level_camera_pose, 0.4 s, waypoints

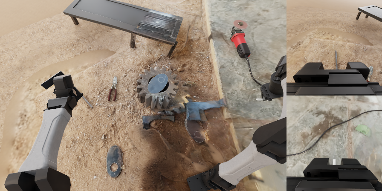R 588 599 275, 59 81 -3, -2 -3 -100, 6. L -368 627 310, -50 63 59, 72 -6 69, 23. Camera 764, -1 90 44, 100 1 0
R647650319559581497498497400006 L408657328450563559572494569023

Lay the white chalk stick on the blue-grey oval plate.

R624642324555580525542499409000
